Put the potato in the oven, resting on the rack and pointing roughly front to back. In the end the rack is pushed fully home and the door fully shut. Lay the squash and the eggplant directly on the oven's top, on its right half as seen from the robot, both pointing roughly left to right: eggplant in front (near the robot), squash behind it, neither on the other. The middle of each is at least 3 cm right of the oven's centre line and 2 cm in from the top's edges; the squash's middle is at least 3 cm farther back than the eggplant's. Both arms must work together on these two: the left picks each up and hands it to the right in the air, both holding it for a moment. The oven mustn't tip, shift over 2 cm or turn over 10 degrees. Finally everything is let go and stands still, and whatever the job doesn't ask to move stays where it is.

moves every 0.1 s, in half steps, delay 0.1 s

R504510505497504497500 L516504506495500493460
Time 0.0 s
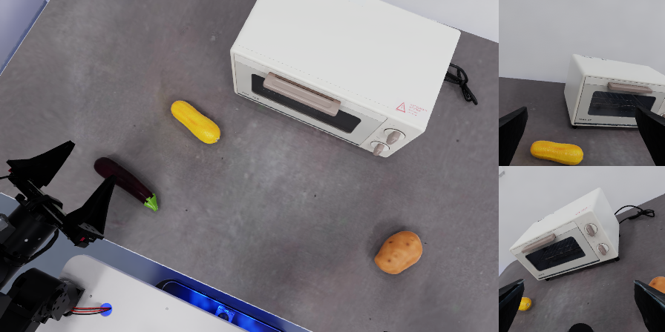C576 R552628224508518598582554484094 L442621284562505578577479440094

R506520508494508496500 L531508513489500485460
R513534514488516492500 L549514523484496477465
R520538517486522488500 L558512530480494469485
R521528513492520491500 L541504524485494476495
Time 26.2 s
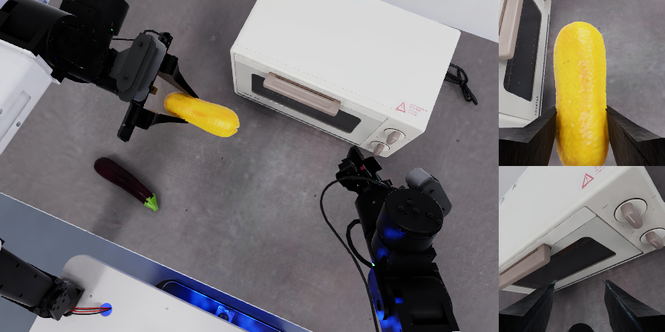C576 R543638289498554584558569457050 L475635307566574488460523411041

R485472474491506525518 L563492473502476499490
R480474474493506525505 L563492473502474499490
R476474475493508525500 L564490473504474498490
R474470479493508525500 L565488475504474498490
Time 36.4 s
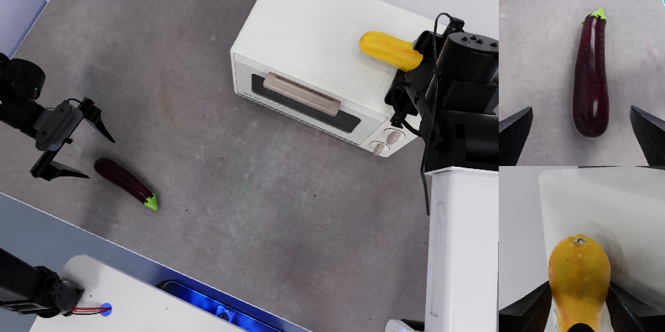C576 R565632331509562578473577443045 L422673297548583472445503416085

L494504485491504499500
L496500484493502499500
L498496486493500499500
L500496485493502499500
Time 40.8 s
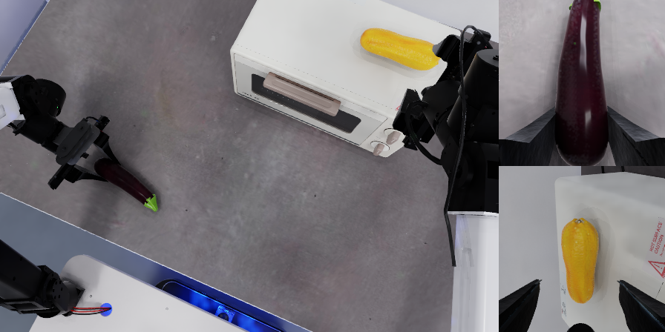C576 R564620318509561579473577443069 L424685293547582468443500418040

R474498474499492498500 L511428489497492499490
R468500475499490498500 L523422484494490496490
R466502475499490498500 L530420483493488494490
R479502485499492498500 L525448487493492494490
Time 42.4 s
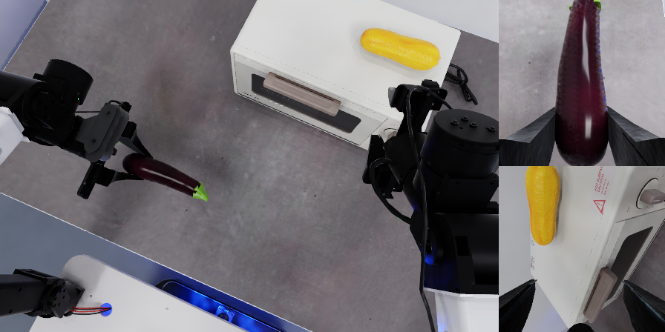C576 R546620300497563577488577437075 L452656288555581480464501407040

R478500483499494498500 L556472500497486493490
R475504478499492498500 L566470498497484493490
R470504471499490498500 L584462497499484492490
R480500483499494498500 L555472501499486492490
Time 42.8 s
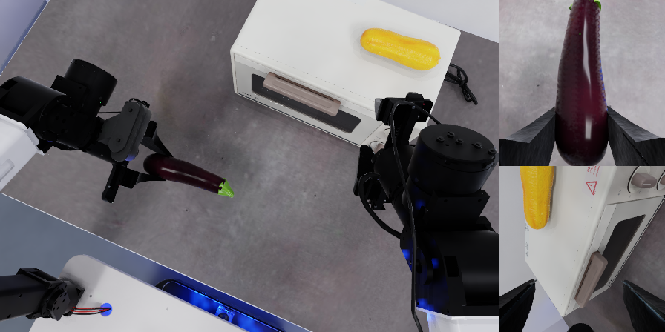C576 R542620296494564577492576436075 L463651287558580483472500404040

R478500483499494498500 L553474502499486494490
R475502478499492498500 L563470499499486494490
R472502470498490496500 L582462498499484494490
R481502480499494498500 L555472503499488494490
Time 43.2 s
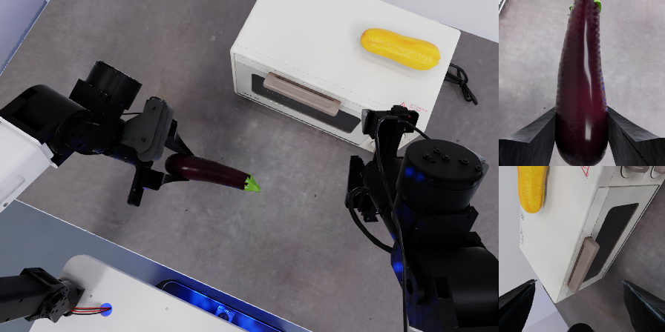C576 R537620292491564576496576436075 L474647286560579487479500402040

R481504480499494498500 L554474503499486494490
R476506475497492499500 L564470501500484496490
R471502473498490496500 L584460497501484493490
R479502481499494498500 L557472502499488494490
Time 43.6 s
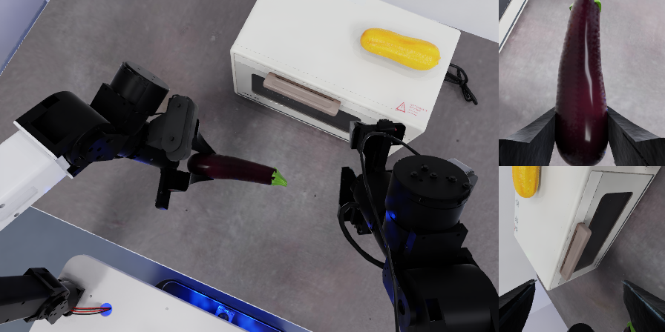C576 R533620288488564576500576435075 L484643285561578492487500401040

R481504480497494499500 L555474503499488494490
R478504474497492497500 L564470501499486494490
R473504472498492496500 L577464498501486491490
R481504480499494498500 L557470502501488493490
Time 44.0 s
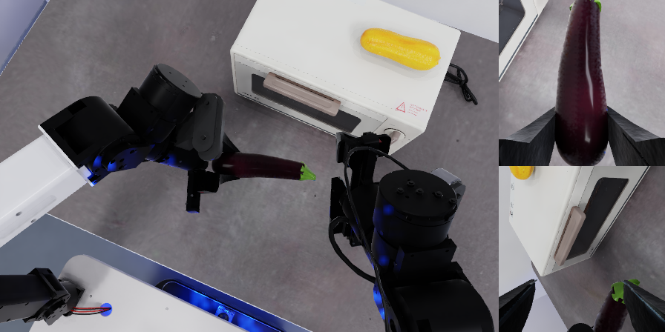C576 R528620283484565575504576435075 L495639285563578496494499400040

R487504484499496498500 L547476504499488494490
R487502486499496498500 L545476503499490494490
R486502487 L544476501501492493490
R488504488497496499500 L539478501501494493490
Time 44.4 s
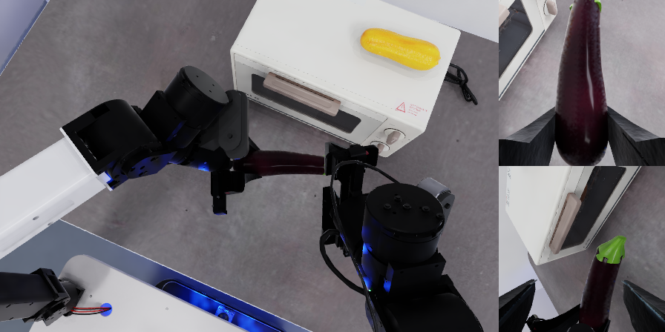C576 R525620280482565574507576435075 L502636284563577499500499400040

R491504489 L533480501501494493490
R493504490 L528482504502496495490
R492502491499498498500 L527482502502496495490
R494504492 L524484501502496495490
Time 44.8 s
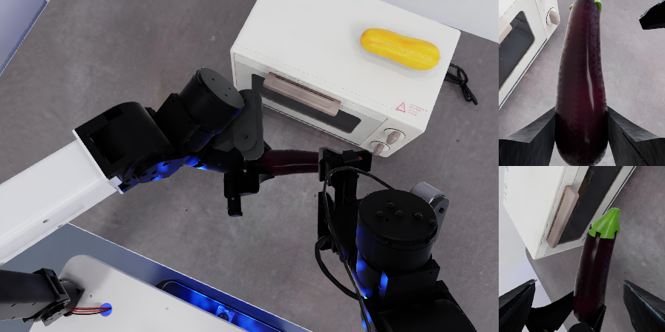C576 R523620279481565573508575435075 L507634284564577501503499400040

R495504493 L523486499500496496490
R497504493499498498500 L524486501499496494490
R498502494 L520488502499498494490
R498502496 L514488503502498495490
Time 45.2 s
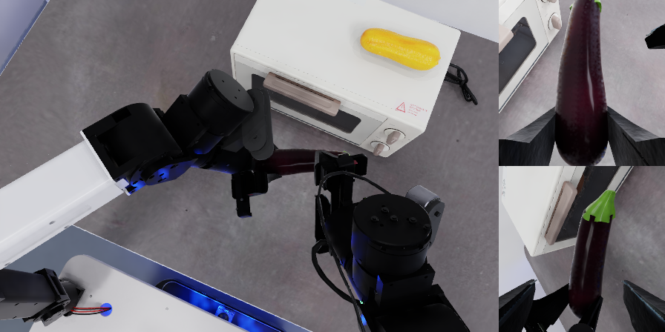C576 R522620278481566573510575435075 L509633284564577502505499400040

L512488502502500495490
L512488502502500495490
L512488502501500493490
L511490500502500495490
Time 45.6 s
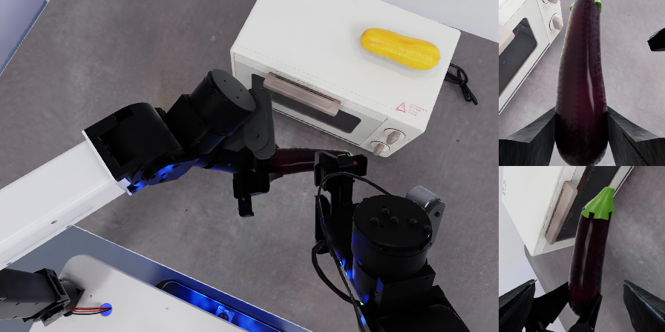C576 R522620278481566573510575435075 L509633284564577503506499400040

L509492501
L506494499
L503494501
hold
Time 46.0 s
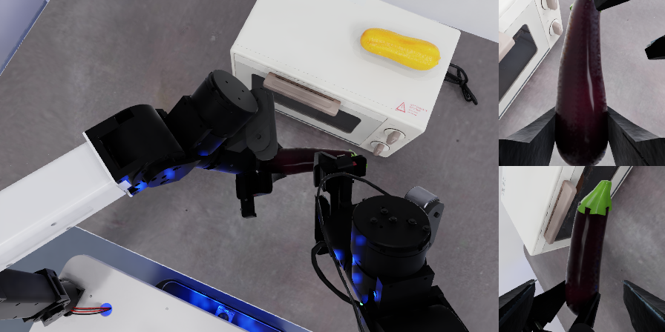C576 R522620277481566573510575435075 L511632284565576503506500400040

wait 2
R499508507
R498516516
R494526527
R494530531
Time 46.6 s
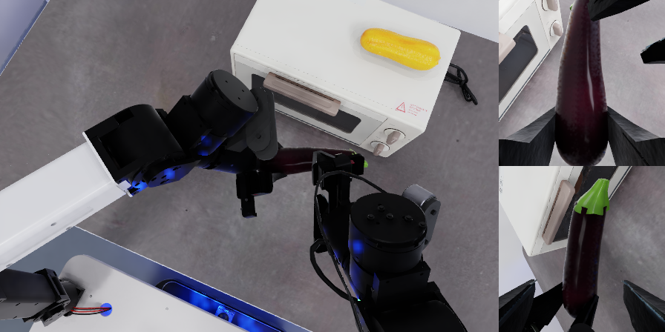C576 R522622279481566573510575434075 L511632284565576503506500400040

R495526528
R497512519
R498510516
R498510516501500502500
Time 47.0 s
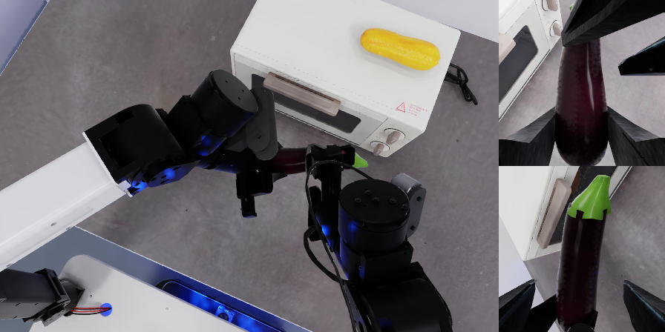C576 R521626282481566572510575434075 L511632284565576503506500400040

R498514516
R495514515
R498512516
R498512516
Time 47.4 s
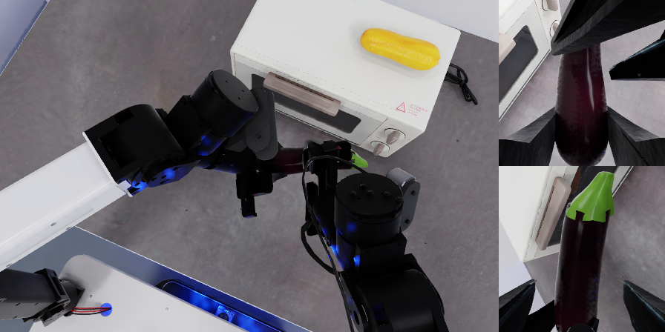C576 R520628284481566572510575434075 L511632284565576503506500400040

R497510512
R499506509501502502460
R501502506501502502460
R500502504501502502460
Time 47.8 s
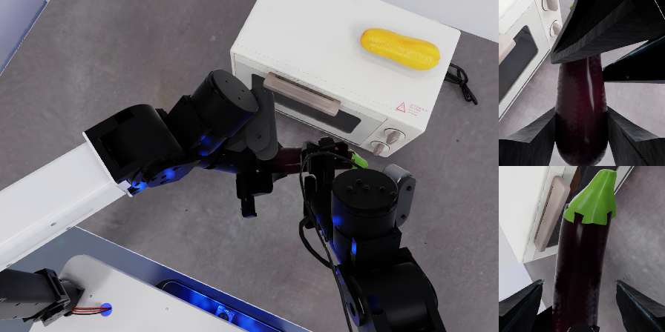C576 R520630286481566572510575434053 L511632284565576503506500400040

R500502504501500502476
R502504504501502502482
R501504502501500502482
R501502502500500500482
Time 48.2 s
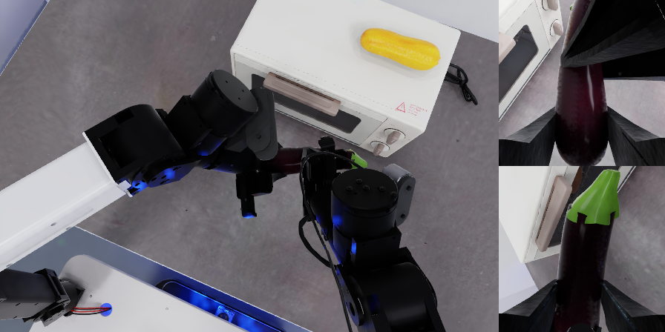C576 R520630286480565573510575435037 L511632284565576504506500400040

hold
hold
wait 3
L502500499499502498536
L504500498499502498536
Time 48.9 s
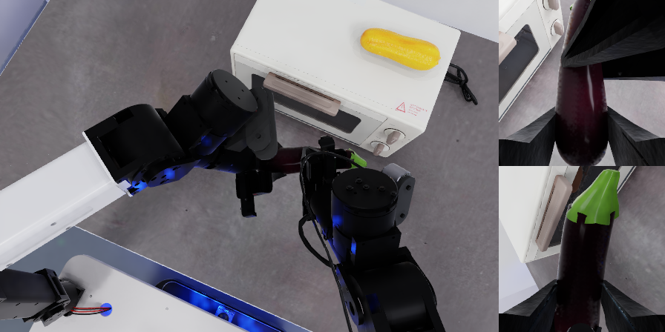C576 R520630286480565573510575435037 L511632284565576503506500400044

L500502500500500500527
R498494501 L495506504502498504507
R498496501 L495506504
R498496501 L495506504
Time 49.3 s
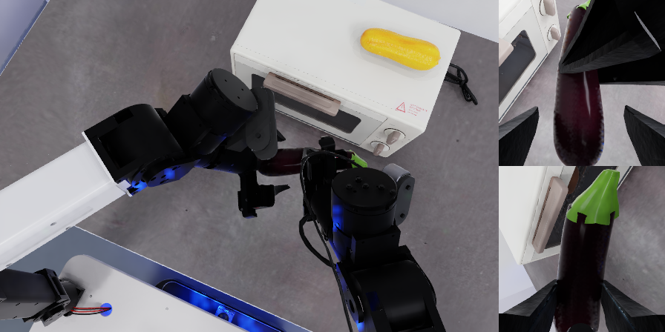C576 R520631286481566572510575434037 L511631284567574502505499400074

R498496501 L496504502
R498496501
hold
L478488500
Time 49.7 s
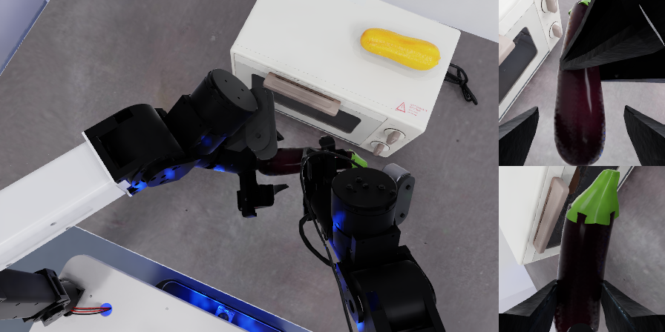C576 R520630286481566573510575435037 L511632284566575503505499400074

L458472498
R513496510501506502490 L438462498
R526494521500512504490 L432464494
R536492528500516504490 L430470493
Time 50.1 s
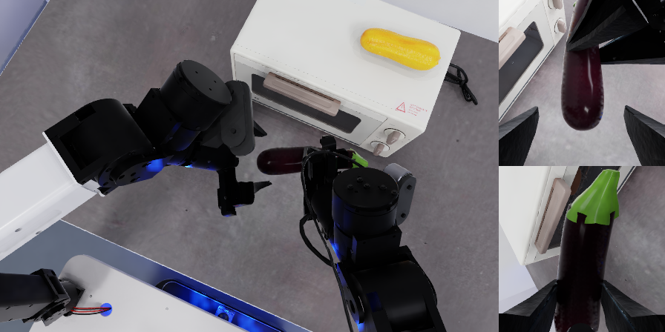C576 R521630287481565573508576435037 L502627284566575504506500400074

R525500518499512503490 L456482493
R532500523498516505490 L454490494
R547496539499524507490 L440496493
R564494549499530507490 L424492495
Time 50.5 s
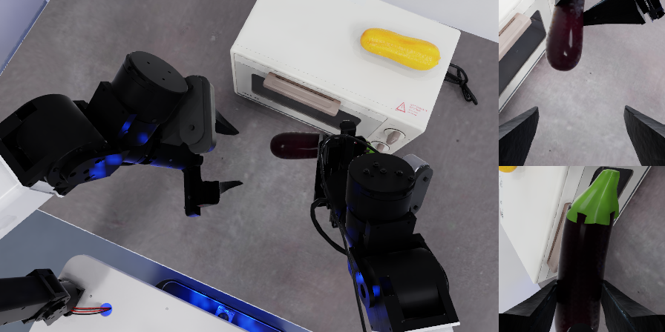C576 R527628292487564576500576435037 L492624284565576504506500400074

R541498530498520505490 L454492494
R540500529498518505490 L453496492
R549498538499522507490 L440500493
R563496547499528507490 L423498493
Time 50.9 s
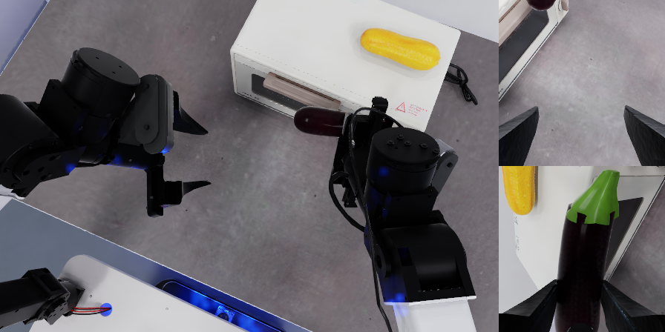C576 R536626300496563578489577437037 L480623284565576504507500400074

R543502530496520506490 L453496492
R537508532496518506490 L483498490
R541512541496518506490 L501498493
R547516545498520505490 L501498493
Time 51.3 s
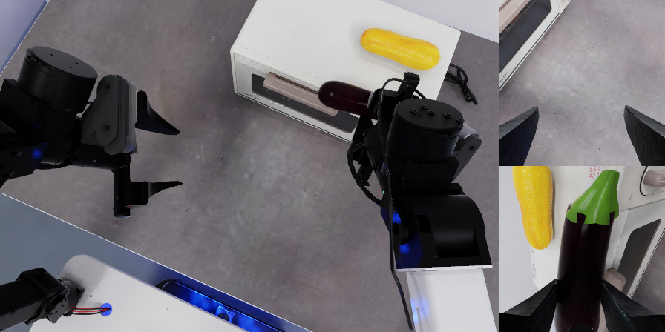C576 R545624307504562578478577440037 L472622284565576504506500400074

R530516524497512503490 L502498495
R516520522497506503490 L502498495
R513522525 L500498496
R514526527
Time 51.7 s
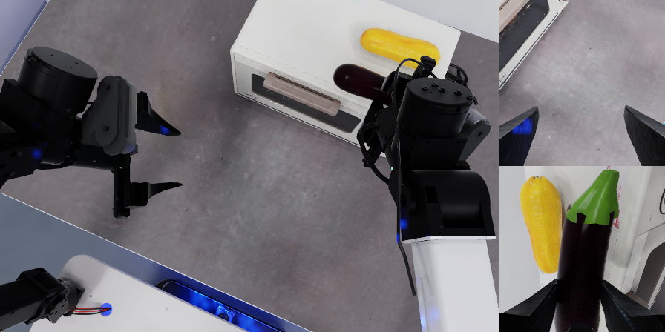C576 R550626313508563578473576441037 L473622283566575503505500400074

R511524521
R506518519
R504514516
R503516512
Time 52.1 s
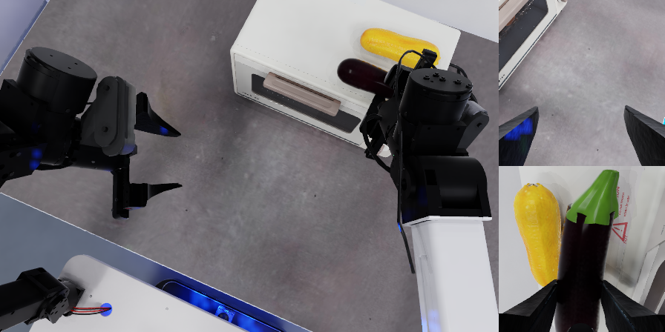C576 R552629317509563577471576441037 L472622283566575503505500400074

R502518510
R503520512
R505522511
R503516507
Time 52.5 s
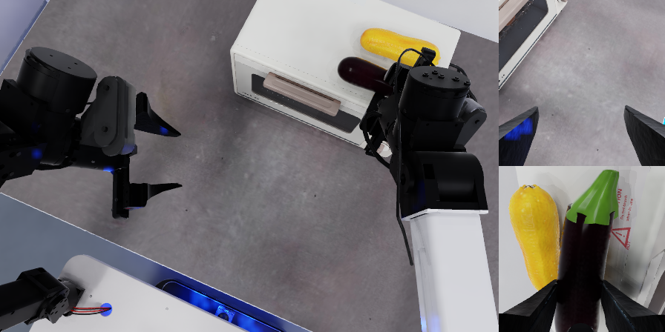C576 R553631318509563577471576441037 L472622283566575503505499400074

R500512504
R499510503
R499512503
R498512501
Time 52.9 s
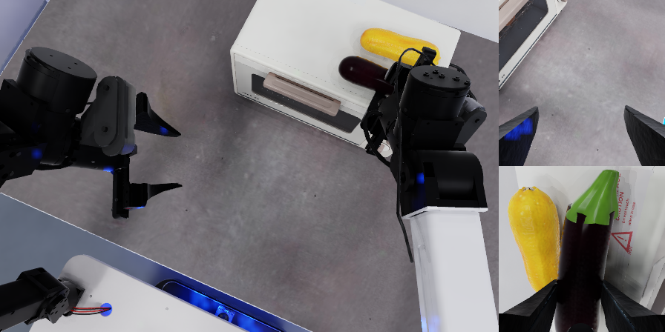C576 R554631319509563577471576442037 L472622283566575503505499400074

R498512501
R499510503
R501506502
R500504500
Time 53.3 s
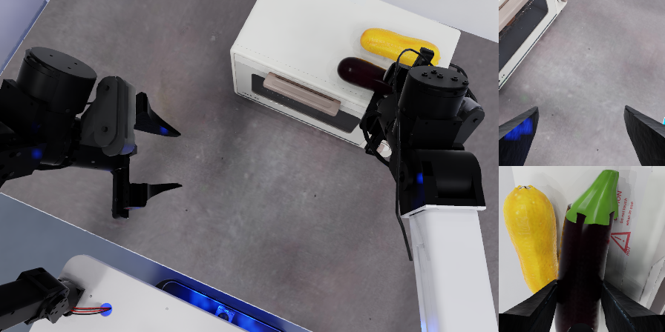C576 R553632319508563577472576441037 L472622283566575503505499400074

hold
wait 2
R499502498498500501514
hold
hold
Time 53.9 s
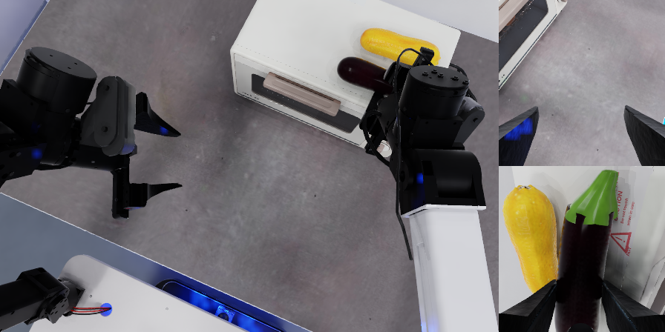C576 R553632319508563577472576441043 L472622283566575503505499400074

R498504494497500499491
R499498494497500499504
R500490496497500499505
R501478487500500500515
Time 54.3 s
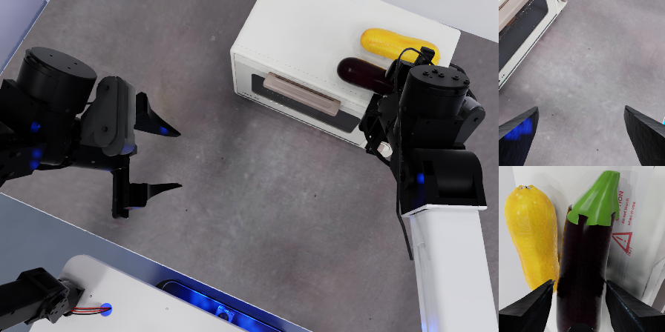C576 R553632319508564577472575441048 L472622283566575503505499400074

R500472480500500500510
R498450453502500499506
R493434433
R493416423
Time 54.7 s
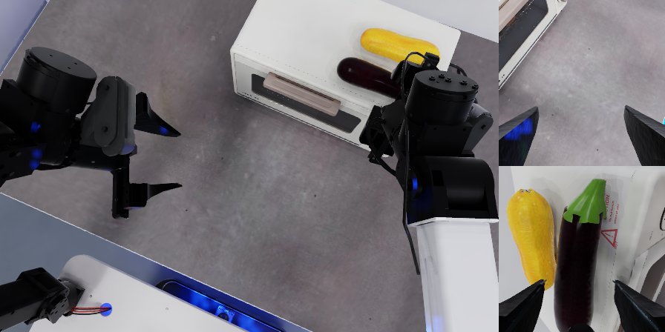C576 R553628313508566575472574439060 L472622283566575503505499400074

R492418421
R493428418
R496430419
R499452451
